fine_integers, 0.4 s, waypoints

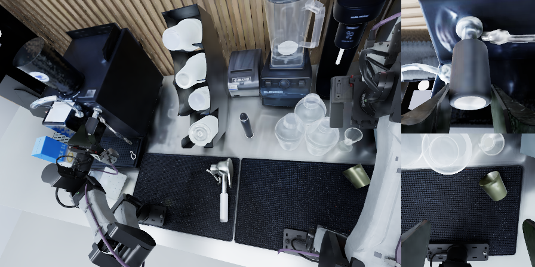R 270 -357 315, 48 -2 -88, 1 -100 2, 87. L 233 452 288, 100 -5 3, 3 9 -100, 36. Camera 7 -201 810, 38 36 -85, 18 -93 -32
27033,-35741,31452,30266,163,7713,8700,23280,45240,28791,-10983,12579,-11914,3567

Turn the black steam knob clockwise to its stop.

27027,-35739,31456,30266,162,7713,8700,23349,45043,28746,-11020,12694,-12011,6208
